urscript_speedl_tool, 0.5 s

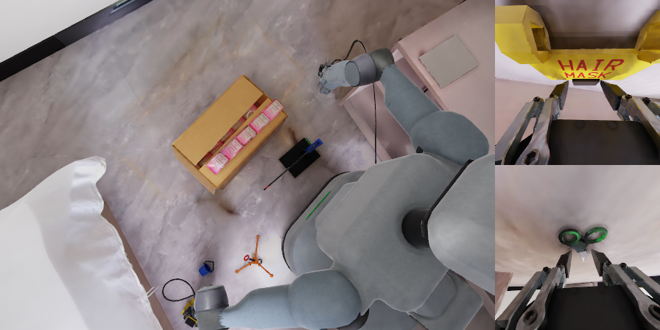R 436 1274 711, 19 77 61, -96 0 29, 40. L -274 1269 -594, -39 68 -62, 85 1 -52, 59. Camera 1285, 0 99 13, 100 0 0

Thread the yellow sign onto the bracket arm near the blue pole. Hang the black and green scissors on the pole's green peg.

speedl(in_tool([0.000, 0.003, 0.001, 0.00, -0.01, 0.01]), a=5) # right
rq_move(255) # right
speedl(in_tool([0.000, 0.000, 0.000, 0.01, 0.00, 0.01]), a=5) # left
rq_move(207) # left
